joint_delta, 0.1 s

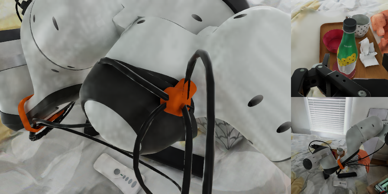R joints 59 58 6 -69 -63 98 -50, 508 520 202, 67 -54 -51, -64 -77 -4, 88. Camera -122 205 862, 57 23 -79, 13 -97 -18

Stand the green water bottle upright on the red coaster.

R500503499505499501499501
